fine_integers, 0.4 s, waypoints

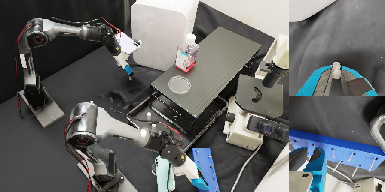R 233 -537 42, 31 -45 -84, 67 73 -14, 15. L 421 77 49, 34 -5 -94, -14 -99 0, 12. Camera -108 -562 904, 44 44 -79, 71 -71 0
23293,-53713,4239,9046,24683,-4510,1526,42053,7708,4930,30637,-2184,5431,1233

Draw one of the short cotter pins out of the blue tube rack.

23295,-53717,4247,9043,24684,-4512,0,41862,7747,5598,30637,-2184,5431,3064
